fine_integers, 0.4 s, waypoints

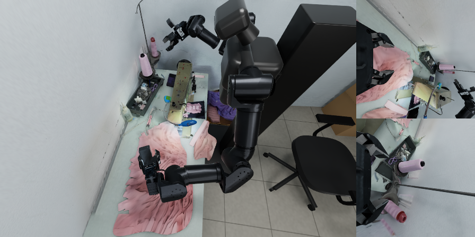R 462 -434 272, 76 31 -57, 37 -93 0, 107. L 396 392 188, 34 -73 -59, -91 -40 -2, 68. Camera 207 638 955, 7 -53 -84, -99 -13 0
46199,-43359,27228,-25871,-5022,-13548,10660,39591,39188,18794,20383,-13430,10528,6802

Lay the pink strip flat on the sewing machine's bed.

46199,-43359,27228,-25871,-5022,-13548,10660,32821,37429,15054,18026,-15819,9072,5509
